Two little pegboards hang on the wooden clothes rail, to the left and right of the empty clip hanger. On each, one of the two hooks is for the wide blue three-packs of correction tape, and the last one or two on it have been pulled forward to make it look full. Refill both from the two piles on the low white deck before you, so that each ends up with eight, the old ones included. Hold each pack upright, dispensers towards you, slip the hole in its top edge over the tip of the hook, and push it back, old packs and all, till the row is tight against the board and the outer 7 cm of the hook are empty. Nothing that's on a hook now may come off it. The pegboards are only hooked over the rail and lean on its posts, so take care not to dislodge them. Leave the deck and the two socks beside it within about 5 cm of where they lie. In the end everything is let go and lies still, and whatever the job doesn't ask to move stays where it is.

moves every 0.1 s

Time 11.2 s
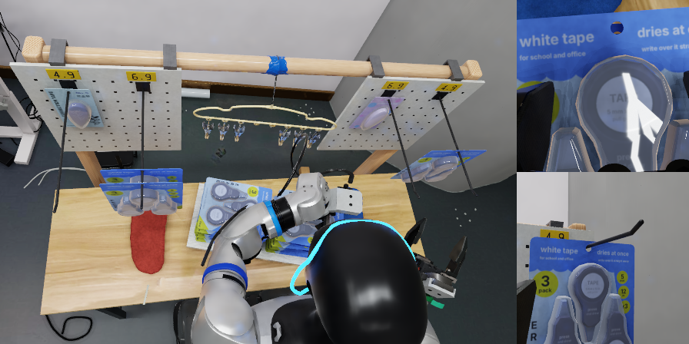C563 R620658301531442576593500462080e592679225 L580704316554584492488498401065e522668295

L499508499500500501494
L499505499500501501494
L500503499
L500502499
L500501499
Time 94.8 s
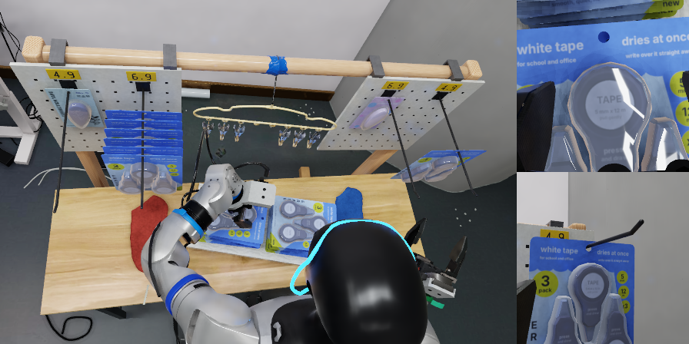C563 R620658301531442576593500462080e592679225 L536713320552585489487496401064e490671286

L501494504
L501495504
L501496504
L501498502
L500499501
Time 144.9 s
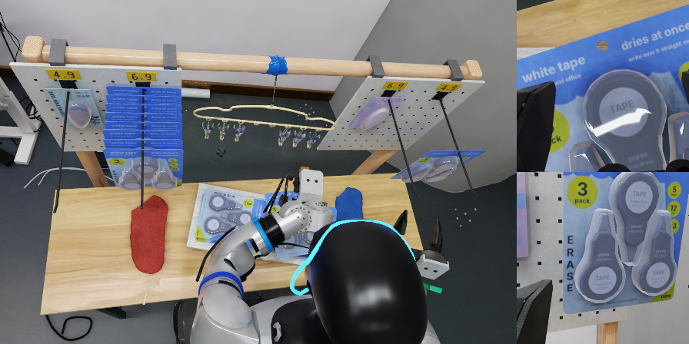C563 R616670311522475594597496476065e599675224 L560709331502583556600501494063e519677288

R487529519479493504500 L488488527505505495500
R487528517480494504500 L483485531506505496500
R490520513486496503500 L485487525504503497500
R487519514486496503500 L478489515504502497500
R485522516484495503500 L469493508505501498500
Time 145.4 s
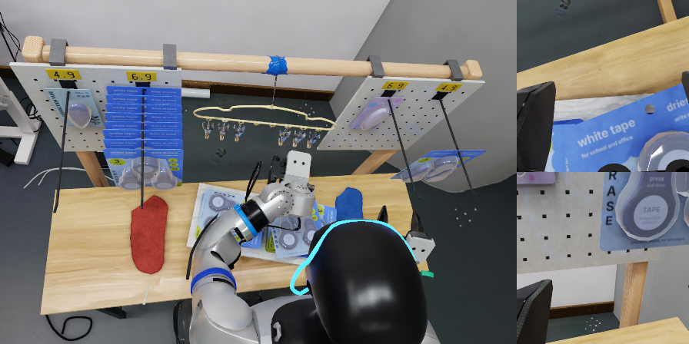C563 R610681318514501599599495486064e605674227 L552704340508578562599499488063e511674291

R486518513486495503500 L471493506505501498500
R485519511486496503500 L476494496504502498500e478509488
R483520513485496503500 L472497489504502498500e474512482
R484516513487496502500 L471497490504501499500
R482518511485495503500 L470494489505500500500
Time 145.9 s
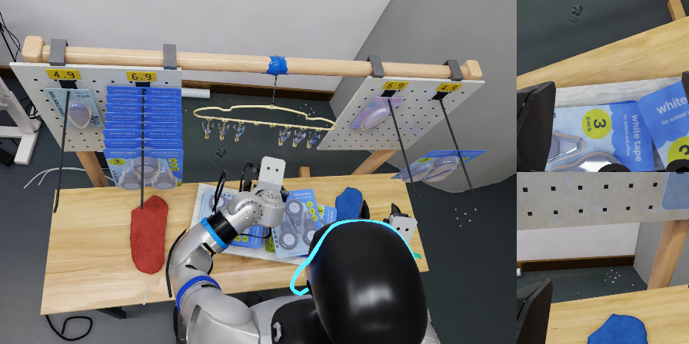C563 R604688323508521598600496493064e610676234 L540705336510575565599499486063e500678285

R478519511483495503500 L472497484504501499500
R480516510485495502500 L475499484
R476518508483495501500 L481500483500501500500
R471519509481494501500 L484504480498501500500
R463519509479491500500e502507548 L486506480496501501500
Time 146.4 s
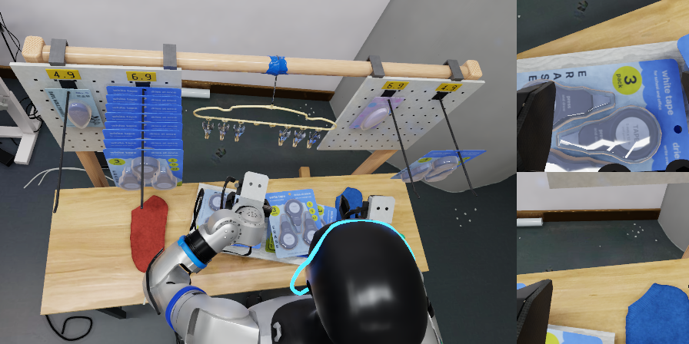C563 R594694329500542591600498501064e612679248 L531706328512574566599499484063e491679276

R461522506477490499500e497506550 L489504485496501501500
R475518501483493499500 L495502492497501500500
R474516500485493499500 L495502496
R470514501484492498500 L496501499
R471510503487493499500 L496501500
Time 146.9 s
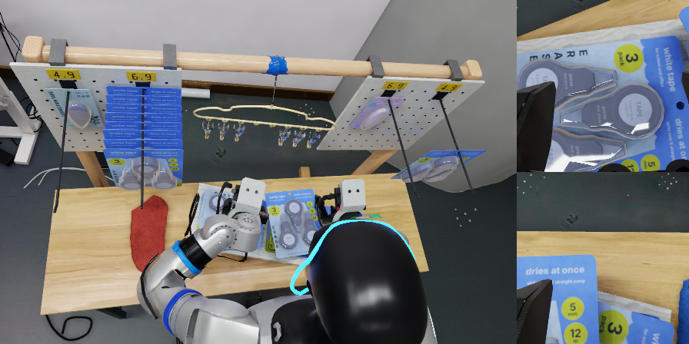C563 R580700331491562578599498514064e609682265 L530707324512576564598499482063e489679274

R474511499486494499500 L496501500
R476512498487494498500 L496501500
R473509500488493499500 L497501500e503503498
R481507499491495499500 L498501500e503504498
R484505499492496499500e497494516
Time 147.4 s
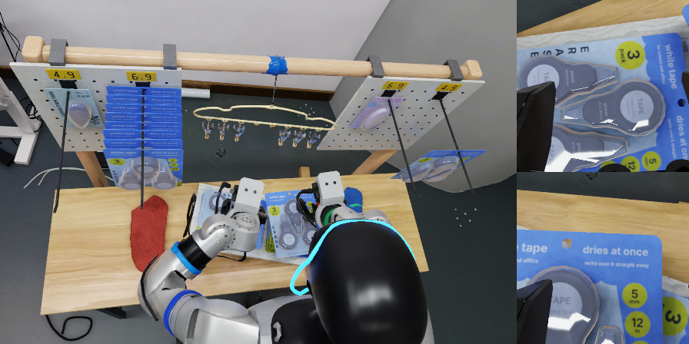C563 R569705330487576563597498523064e601682276 L529707324512576563598499482063e489680273

R485503500493497499500e499493515 L498500501
R486503500494497500500
R487502500495498500500
R489500501496498500500
R491498502497498501500
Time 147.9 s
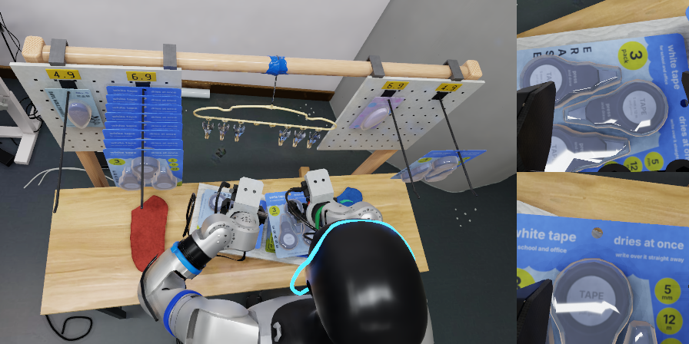C563 R565707329486582556597498526064e600681280 L529707324512576563598499482063e489680273

R491499502497498500500
R490498502497498500500
R490498502497498500500
R493497502e501494508
R496496503e503494506
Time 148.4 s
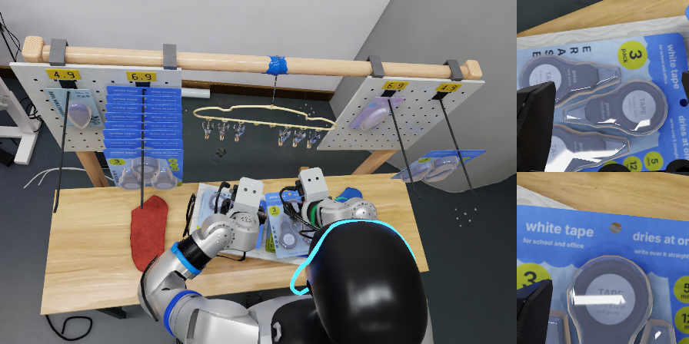C563 R562708328487585551596498528064e599680282 L529707324512576563598499482063e489680273

R497496503
R496495503
R497495504
R498495503
R499497503
